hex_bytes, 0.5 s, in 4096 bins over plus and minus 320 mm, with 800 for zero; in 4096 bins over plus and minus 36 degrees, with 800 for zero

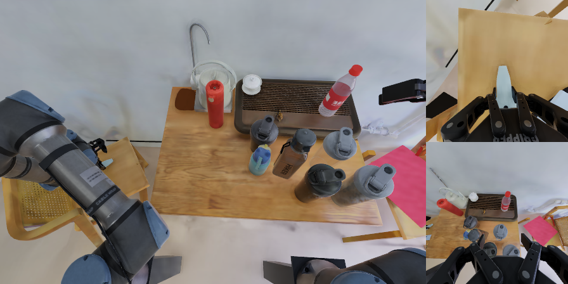R 368 347 271, 3 88 47, 100 -2 -3, 87. L -665 1075 428, 0 100 -4, 64 -3 -76, 40. Camera 769, -3 88 46, 100 4 0

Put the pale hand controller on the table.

8008008008008008000068028067A3800800800FFB
